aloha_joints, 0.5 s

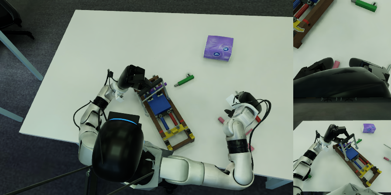R joints -7 -79 -4 -15 8 55 31, 284 -300 98, 15 60 -79, 94 -34 -8, 28, tips -29 68 129, -29 104 123, -56 44 53. L joints -42 34 -30 25 18 -59 30, 287 5 186, -15 -95 -29, -1 -29 96, 17, tips 22 70 121, 27 98 122, 53 40 49. Camera -98 -164 902, 42 21 -88, 20 -97 -14
[-0.726, 0.595, -0.530, 0.430, 0.318, -1.033, 0.518, 0.17, 0.022, 0.070, 0.121, 0.027, 0.098, 0.122, 0.053, 0.040, 0.049, -0.126, -1.385, -0.072, -0.263, 0.136, 0.953, 0.537, 0.30, -0.029, 0.068, 0.129, -0.029, 0.104, 0.123, -0.056, 0.044, 0.053]

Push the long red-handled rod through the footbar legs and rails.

[-0.726, 0.595, -0.530, 0.430, 0.318, -1.033, 0.518, 0.00, 0.022, 0.070, 0.121, 0.027, 0.098, 0.122, 0.053, 0.040, 0.049, -0.521, -1.295, 0.488, 0.229, -0.123, 1.188, 0.364, 0.37, -0.029, 0.068, 0.129, -0.029, 0.103, 0.123, -0.056, 0.044, 0.053]
